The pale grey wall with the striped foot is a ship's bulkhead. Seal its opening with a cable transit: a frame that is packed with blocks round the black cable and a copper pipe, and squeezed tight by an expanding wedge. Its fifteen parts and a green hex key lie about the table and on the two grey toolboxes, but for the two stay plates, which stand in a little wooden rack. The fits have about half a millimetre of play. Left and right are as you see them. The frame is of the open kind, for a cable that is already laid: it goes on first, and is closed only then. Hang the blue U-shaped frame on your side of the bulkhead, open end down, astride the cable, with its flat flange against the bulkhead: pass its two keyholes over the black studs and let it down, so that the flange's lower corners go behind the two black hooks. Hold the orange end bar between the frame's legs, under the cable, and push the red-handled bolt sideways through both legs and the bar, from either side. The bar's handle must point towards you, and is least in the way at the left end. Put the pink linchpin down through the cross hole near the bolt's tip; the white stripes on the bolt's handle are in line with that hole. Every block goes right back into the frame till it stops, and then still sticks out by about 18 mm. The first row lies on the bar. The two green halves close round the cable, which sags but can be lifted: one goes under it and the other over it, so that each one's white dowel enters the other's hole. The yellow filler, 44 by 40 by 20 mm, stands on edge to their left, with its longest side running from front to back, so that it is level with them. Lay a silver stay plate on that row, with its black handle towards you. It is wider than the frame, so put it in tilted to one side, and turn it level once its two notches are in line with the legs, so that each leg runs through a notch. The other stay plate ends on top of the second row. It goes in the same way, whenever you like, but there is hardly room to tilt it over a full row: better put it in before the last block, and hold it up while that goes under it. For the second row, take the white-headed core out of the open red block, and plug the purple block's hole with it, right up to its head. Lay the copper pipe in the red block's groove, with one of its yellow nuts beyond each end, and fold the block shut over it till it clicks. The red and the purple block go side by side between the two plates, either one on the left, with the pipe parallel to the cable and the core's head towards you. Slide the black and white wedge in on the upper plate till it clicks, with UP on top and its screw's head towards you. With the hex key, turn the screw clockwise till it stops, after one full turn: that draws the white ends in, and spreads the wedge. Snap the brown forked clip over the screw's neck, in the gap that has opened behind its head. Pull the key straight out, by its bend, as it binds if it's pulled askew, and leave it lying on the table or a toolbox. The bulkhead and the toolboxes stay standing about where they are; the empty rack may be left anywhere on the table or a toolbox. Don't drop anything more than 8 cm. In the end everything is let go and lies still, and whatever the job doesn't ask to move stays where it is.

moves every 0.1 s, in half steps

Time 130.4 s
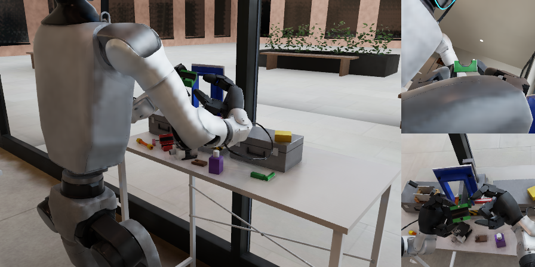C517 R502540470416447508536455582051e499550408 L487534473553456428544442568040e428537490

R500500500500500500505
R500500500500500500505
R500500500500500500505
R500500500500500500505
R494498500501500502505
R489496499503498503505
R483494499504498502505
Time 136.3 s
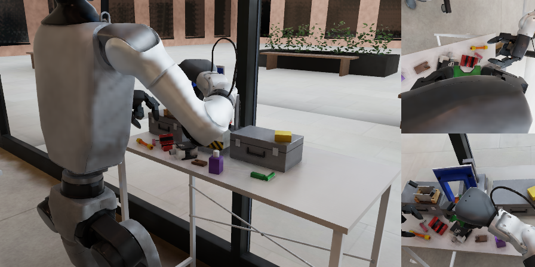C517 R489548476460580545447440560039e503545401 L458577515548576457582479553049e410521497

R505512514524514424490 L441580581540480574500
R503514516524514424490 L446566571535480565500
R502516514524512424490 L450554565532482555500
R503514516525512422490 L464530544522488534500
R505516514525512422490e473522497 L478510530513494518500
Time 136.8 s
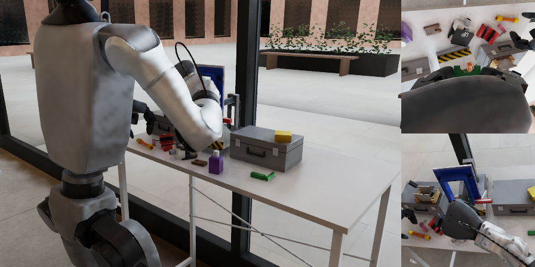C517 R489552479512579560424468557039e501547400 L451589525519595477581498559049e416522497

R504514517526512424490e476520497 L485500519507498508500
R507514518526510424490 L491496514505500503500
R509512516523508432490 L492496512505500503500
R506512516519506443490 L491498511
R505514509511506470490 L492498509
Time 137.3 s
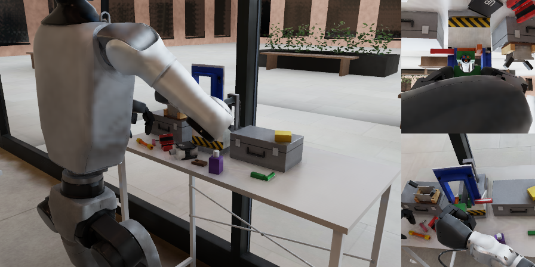C517 R491553483551551570419501558039e506542402 L450590527517596478580499559049e416522497

R496520498503506495490 L497498508
R500516494498506504490 L498498504
R506502500 L498498504
R507496502
R508496503
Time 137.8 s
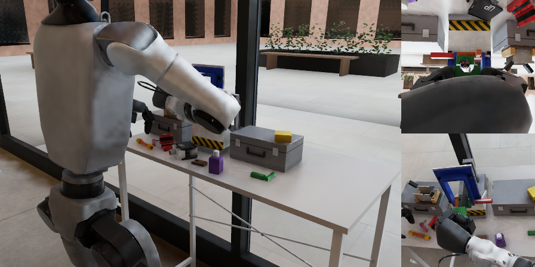C517 R490556482552551569420501559039e508539404 L449589527517596479580499560049e416522497

R505496503
R505496503
R501496502
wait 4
R504500505
R506500510501498502490
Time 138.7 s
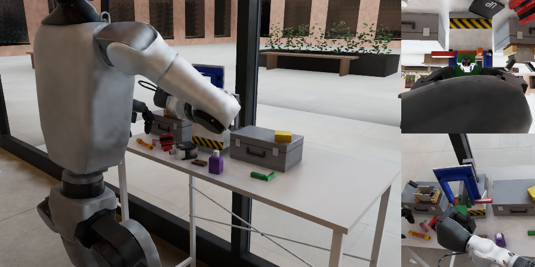C517 R491555483553550569420501560039e509539404 L449589528517596480580498560049e416522497

R511500512
R512502514503500503490
R512504514e510486518
R513504515e513482521
R511508506
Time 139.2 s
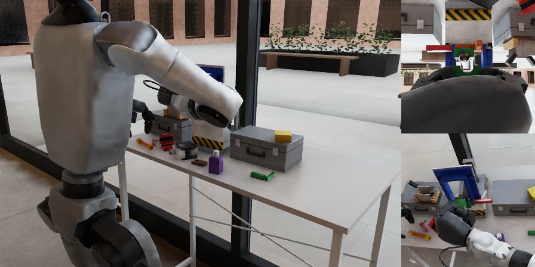C517 R493554486552547571420499559039e510537407 L449589528517596480580499560049e416522497

R508514503497502505490
R509510508
R513508512
R515506514e507486518
R515504514501500502490e509484519
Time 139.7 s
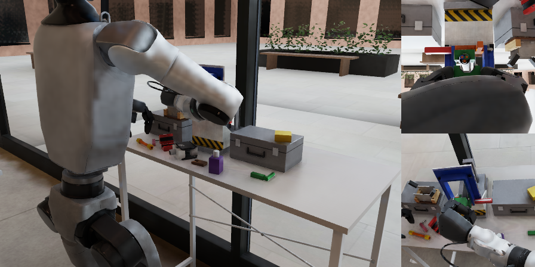C517 R494555489552548571420498560039e510537410 L449589528517596480580499560049e416522497

R512508511
R514514507
R514508509
R513506512
R512504511
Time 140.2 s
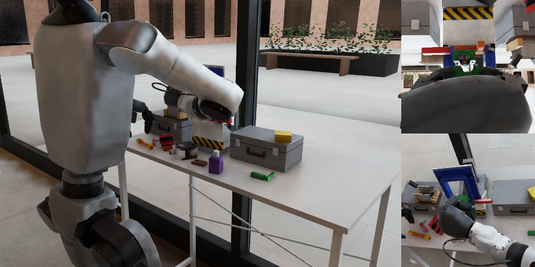C517 R496556491551548571420497559039e511535412 L449589528517596480580499560049e416522497

R513504512e506486516
R516504512e507482518
R515508511
R516512510
R518506511
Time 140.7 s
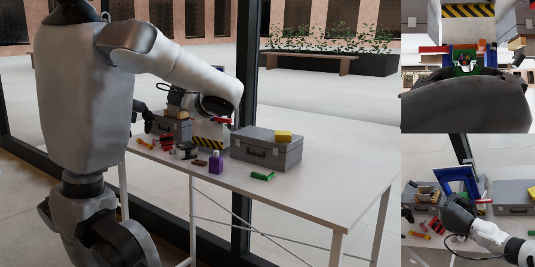C517 R498557493551548572419497559039e511534415 L449589528517596480580499560049e416522497

R519504513
R516502510
R514502509
R514502509
R512508508
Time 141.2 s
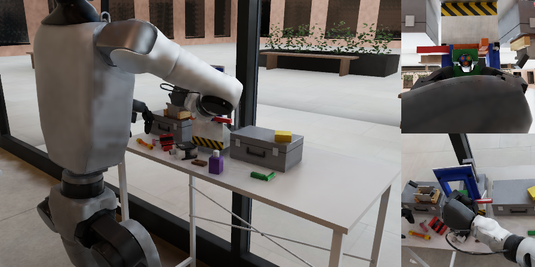C517 R500557495551548571419497559039e511534416 L449589528517596480580499560049e416522497

R510512505
R507510502
R504508502
R503506500e502492506
R503506500e502492506
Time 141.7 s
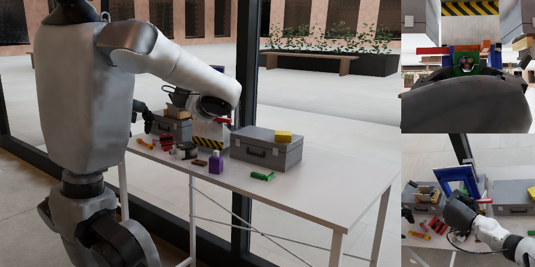C517 R501558496551548571420497560039e510534417 L449589528517596480580499560049e416522497

R502506499
R503506500
R503504500
R503504500
R500500500500500500490
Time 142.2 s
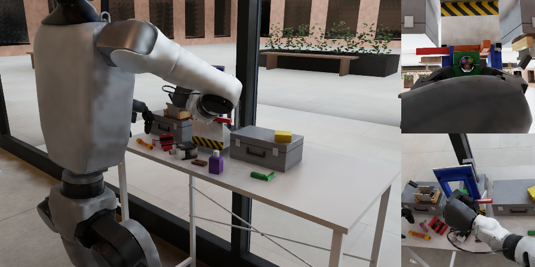C517 R501558496551548572420497559039e511533418 L449589528517596480580499560049e416522497

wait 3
R500500500500500500516
R500500500500500500516
R500500500500500500514
R501498502500500500509
R503498500500500500507
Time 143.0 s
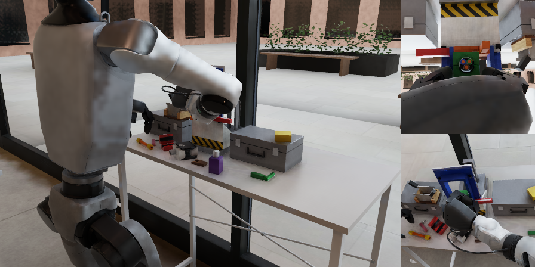C517 R501559495551548572419497559044e511533418 L449589528517596480580499560049e416522497

R503498500500500500506
R503500500500500500506
R503500500500500500506
R492500488502502499506
R482498476502502499505
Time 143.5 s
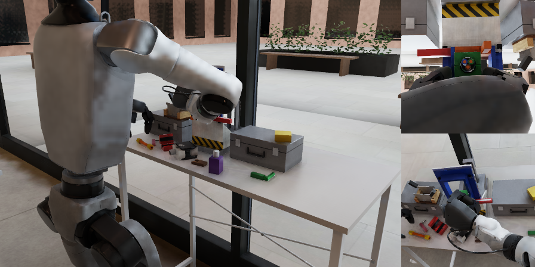C517 R501559495551548571420497560045e510534417 L449589528517596480580499560050e416522497

R477500467508502515505
R475502469513504531505
R489504475521510551505
R502498485525516563505
R511498491524516558505
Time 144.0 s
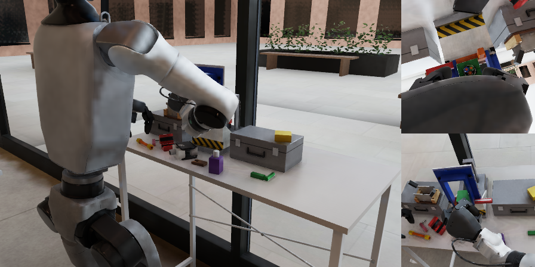C517 R498560489540555574429467563045e508539411 L449589528517596480580499560050e416522497

R518502493521518548505
R514500495512512526505
R506500498506506513505
R502498499503500503505
R499500498501500502505
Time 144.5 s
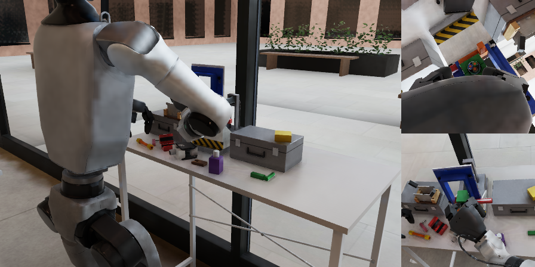C517 R500560488536555575440452564045e506543410 L449589528517596480580499560050e416522497

R497502497500500500505
R497504497500500500505
R497502500500500500505
R497500500500500500505
R497500500500498500505
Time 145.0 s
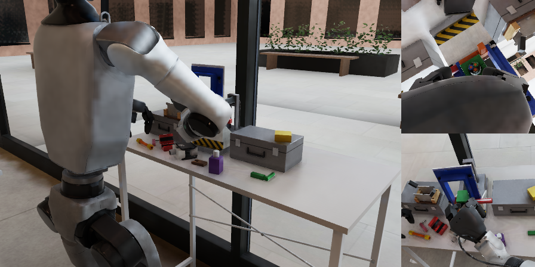C517 R500561488536556575441452565045e505543410 L449589528517596480580499560050e416522497

R497500500500500500505
R497500500500500500505
R501502504500498500505
R504504510500498500505
R508506515500498500505
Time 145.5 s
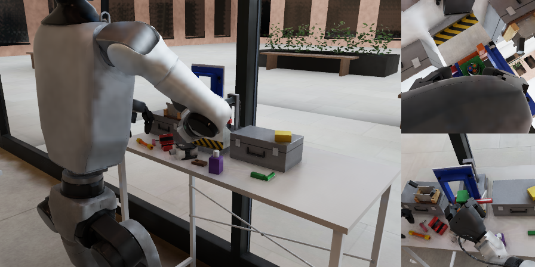C517 R500561488536555575440452564045e505543410 L449589528517596480580499560050e415522497

R513504515500500500505
R511502509500502500505
R507500505498502501505
R503498503498500501505
R504498502498500501505
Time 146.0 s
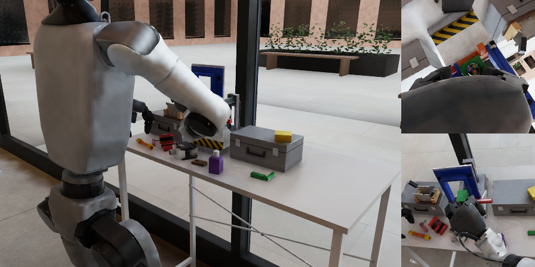C517 R501561490536555575439452564045e505543412 L449589528517596480580499560050e415522497

R504500502498502501505
R504498502500502503505
R504500502501502502505
R504498502500502500505
R504500502500502500505
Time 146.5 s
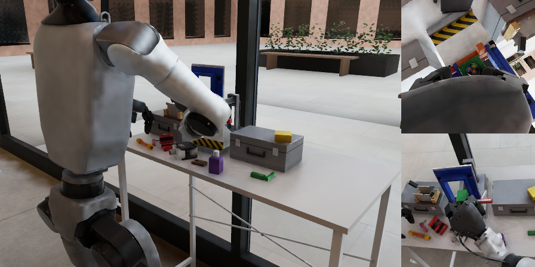C517 R501561490535555575440452564045e505543412 L449589528517596480580499560050e415522497

R503500500500500500505
R503502500500500500505
R503502500500500500505
R503502500499502498505
R503502500499502498505
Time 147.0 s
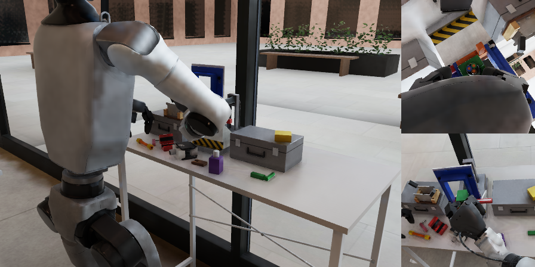C517 R501561491535555576440451563045e505543412 L449589528517596480580499560050e415522497

R502500499500502500505
R502500499500500500505 L502506499500500500478
R502500499500500500505 L503512497500500500478
R502500499500500500505 L503516497500500500484
R502500499500500500505 L504514499500500497493
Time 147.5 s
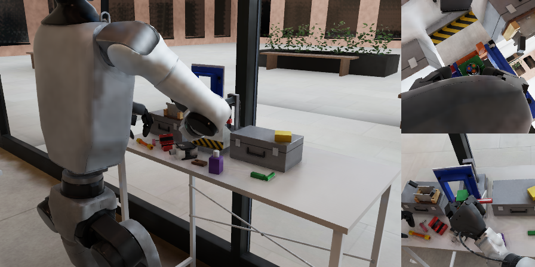C517 R501561491535555576440451563045e505543412 L449592527516596479581500559033e416524497

R502500499500502500505 L504510499
R502500499500502500505 L506510500
R502500499500500500505 L506510500
R502500499500500500505 L506514500
R502500499500500500505 L506514500
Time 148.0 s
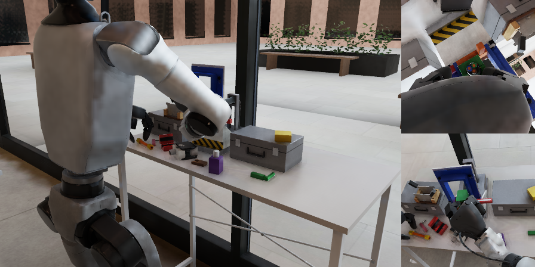C517 R501561490535555576440452563046e505543412 L449594526516596479581499559032e417527496

R500500500500500500505 L506510500
R500500500500500500505 L504504502
R500500500500500500505 L504502502
L504502502
L500500500500500500500
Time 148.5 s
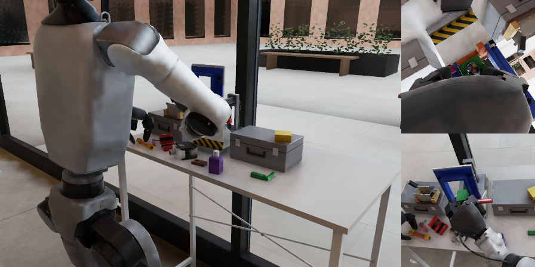C517 R501561490535555576440452563046e505543412 L450595526517596478581499558032e417529495

hold
hold
hold
hold
R492500488500500500482 L502502499500500500470
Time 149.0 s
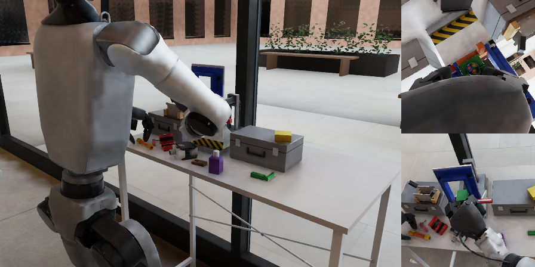C517 R501561490535555576440452564045e505543411 L449595526517596479581499559027e417529495

R482500476500500500482 L502504499500500500470
R479498460494514505486 L502504499500500500480
R476500452488524513493 L500502500500500500489
R494500447478540527500 L497490497500500500489
R511498448474550534500 L496478495500500500489
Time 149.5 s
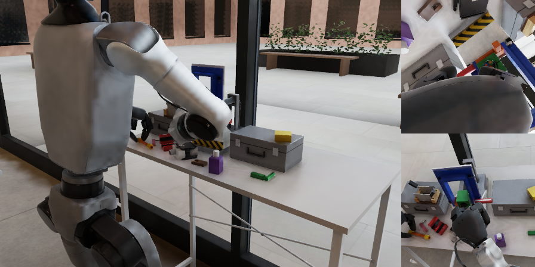C517 R502562481545567559461455580032e505544407 L449594526517596479581498559014e417528496

R518484463479550540500 L496470493
R526486472479550542500 L501468492
R534488484480548547500 L499480493
R534488494481548548500 L500492494
R534494502481544554500 L503500497
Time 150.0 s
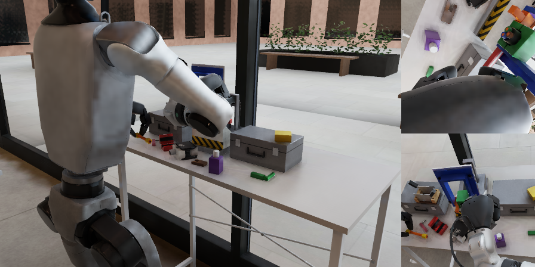C517 R511560476536589527512467594032e506542410 L448590525517596478580499559015e415522497

R535498509481544557500 L504498502
R536502519479540561500 L503498500
R535504528480538562500 L503498500
R534510539477532565500 L503498500
R533512550476528566500 L503498500
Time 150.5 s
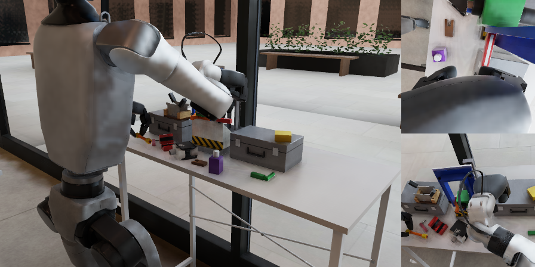C517 R518560480500600508547493588032e507538421 L448590525517596479581499559015e415522497

R531514550479522558500 L503498500
R527518546482516550500
R515514527491508529500
R506506513495500512500
R501498507
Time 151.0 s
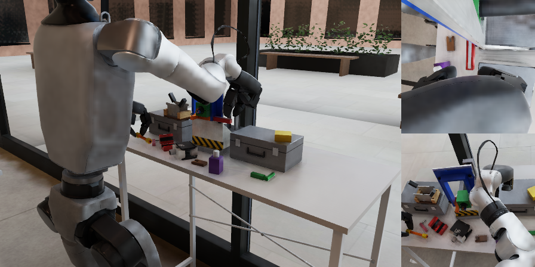C517 R523563487467594499556521580032e504532432 L449590525517596479581499559015e415522497

R498494510500494494500
R498492510502496493500
R496492511503494495500
R498494510502494493500
R498496507502496496500
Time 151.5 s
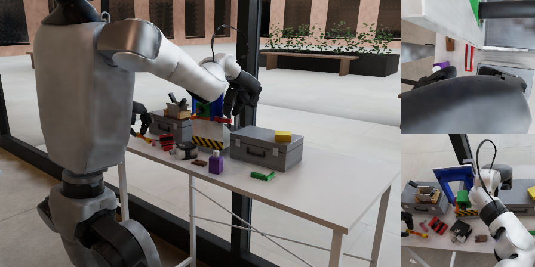C517 R523563488468595499555520581032e504532433 L449590525517596479581499559015e415522497

R500496503
hold
hold
hold
hold
Le475514493
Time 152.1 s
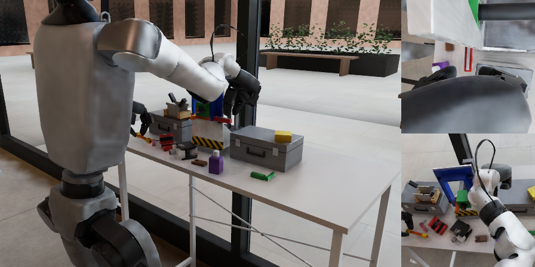C517 R523562488469595499555519581032e504531433 L449590525517596478581499559015e414522497

Le453530485
L502496506e442544476
L516486510
L508484515
L485498508
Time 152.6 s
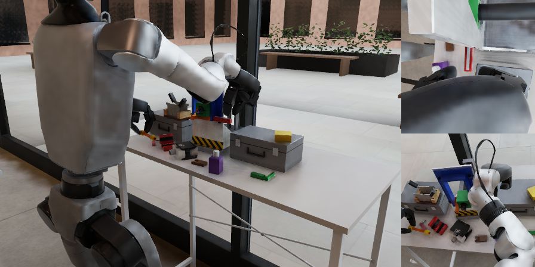C517 R523562488469595499555519581032e504531433 L452588526521596479581495558015e408527495

L472514498498498510490
L476514497497498508490
L486508499
L493504501
L496502501
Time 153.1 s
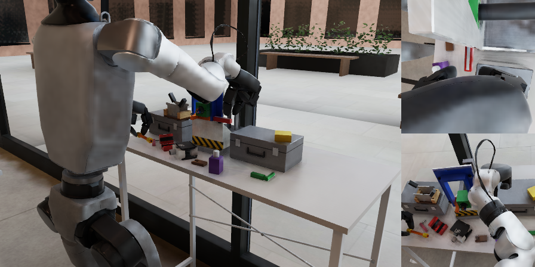C517 R523562488469595499555519581032e504531433 L449590525518596478581499559015e407528494

L496502501
hold
hold
hold
hold
L507496483497482497490
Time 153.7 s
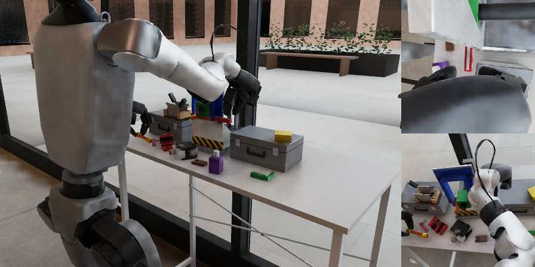C517 R523562488469595499555519581032e504531433 L449590525517596478580499560015e407528494

L513494470493464492490
L525490449489440488490
L531488438487428485490
L533488437487420488490
L534490441485420489490
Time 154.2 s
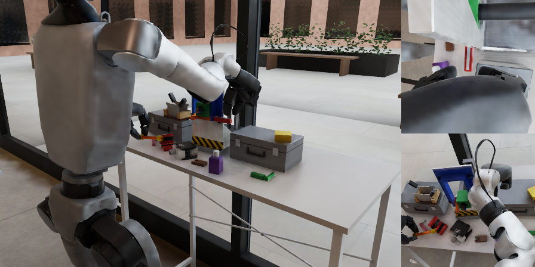C517 R523562488469595499555519581032e504531433 L454589515535592484544499590015e405531492

L542494450485420492490
L542496460485420495490
L544500472485420498490
L538502483484418500490
L535504488486428502490
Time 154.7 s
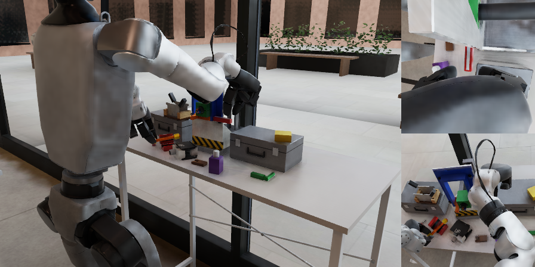C517 R523562488469595499555519581032e504531433 L465589507544590497486510599015e418545484

L529504493486438502490
L505498512498462507490
L489496518504482507490
L495492512505498503490
L507492499
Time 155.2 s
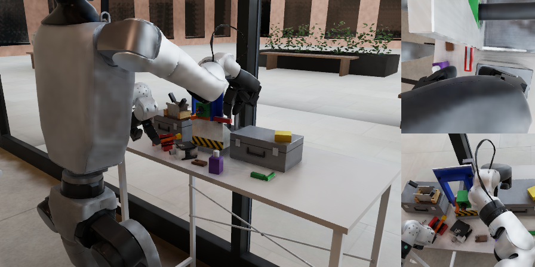C517 R523562488469595499555519581032e504531433 L465590507542591503463514592015e428551474

L510494496504504499490
L513494497504506499490
L511494498504506499490
L509494498
L504496499
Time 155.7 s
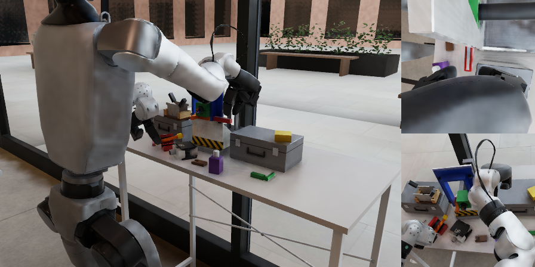C517 R523562488469595499555519581032e504531433 L467590507542591504465513593015e428551474

L503498500
hold
hold
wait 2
L497506503497498500490
L494510502497496500490
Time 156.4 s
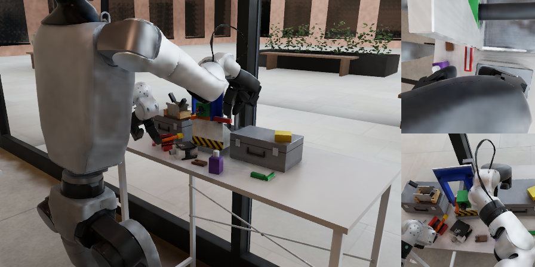C517 R523562488469595499555519581032e504531433 L467590507543590503465513593015e428551474

L491514505496494501490
L493514504
L494516502
L498516501e508504488
L501518502e509506486
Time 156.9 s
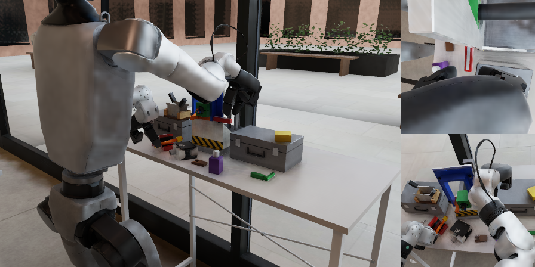C517 R523562488469595499555519581032e504531433 L466593507543590502463515592015e428551474

L497512503
L490508504
L496504498
L497504497
L497504497
L497504497
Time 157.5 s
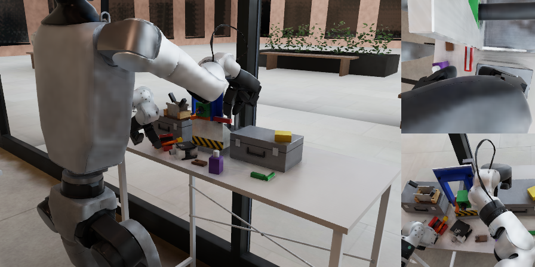C517 R523562488469595499555519581032e504531433 L466594508542591503463514592015e429551473

L496502498
L499502498
hold
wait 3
L500500500500500500520
L500500500500500500520
